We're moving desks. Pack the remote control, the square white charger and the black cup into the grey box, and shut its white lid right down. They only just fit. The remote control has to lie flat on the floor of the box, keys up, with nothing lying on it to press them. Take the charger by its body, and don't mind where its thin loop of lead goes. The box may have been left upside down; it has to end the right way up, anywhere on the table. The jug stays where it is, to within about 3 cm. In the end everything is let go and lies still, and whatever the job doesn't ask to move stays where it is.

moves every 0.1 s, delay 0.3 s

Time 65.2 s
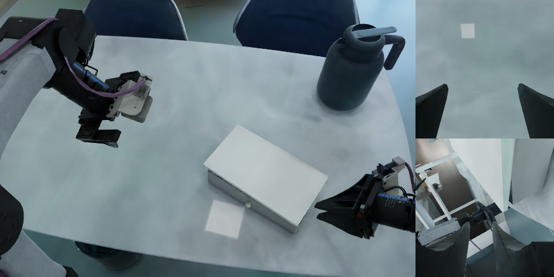C556 R554659317423545545528587460032 L455640354552585503473520406084

R506488506514495495500
R505490505509498497500
R505490505507499497500
R505490505506500497500
R505490506506500497500
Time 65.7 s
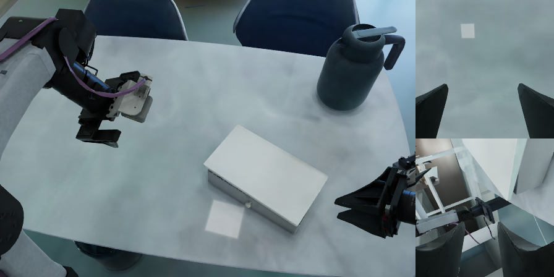C556 R559655317422542546532591472040 L455640354552585503473520406084

R505490506506501498500
R505490506506501498500
R505490506505501498500
R505491506505501498500
R505491506505501498500
R505491506505501497500
R505491506505501498500
R505491506505501498500
R505491506505501497500
R505491506505501498500
R505491506505501498500
R505491506505501498500
R505491506505501497500
R505491506505501497500
R504491505505500498500
R504492504505500498500
R504492504505501498500
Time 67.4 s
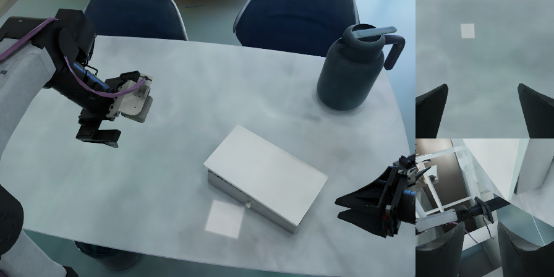C556 R559654317422541547532591473040 L455640354552585503473520406084

R503493504504501498500
R503493504504500498500
R503493503504500498500
R503493504504500498500
R503493504504500498500
R503493504504500498500
R503493504504500498500
R503493504504500498500
R503494503503501498500
R502496501
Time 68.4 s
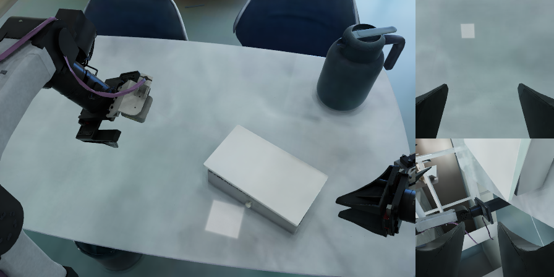C556 R559654317422541547533591475040 L455640354552585503473520406084

R501498500
hold
hold
